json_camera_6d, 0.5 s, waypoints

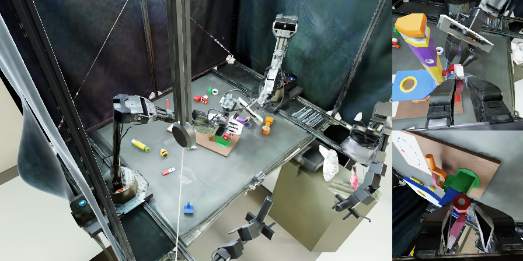R 179 -25 1322, -65 66 38, 73 68 5, 29. L 160 -33 1237, 47 -15 87, 85 33 -41, 11. Camera 1017, 0 -71 -71
{"right": {"position": [0.179, -0.025, 1.322], "rotation": [0.221, -0.309, 0.925, 0.727, 0.685, 0.055], "gripper": 0.029}, "left": {"position": [0.160, -0.033, 1.237], "rotation": [0.223, -0.934, -0.279, 0.851, 0.326, -0.411], "gripper": 0.011}}

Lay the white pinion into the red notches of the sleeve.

{"right": {"position": [0.179, -0.025, 1.322], "rotation": [0.220, -0.310, 0.925, 0.727, 0.685, 0.057], "gripper": 0.000}, "left": {"position": [0.159, -0.026, 1.246], "rotation": [0.230, -0.933, -0.278, 0.851, 0.331, -0.408], "gripper": 0.000}}
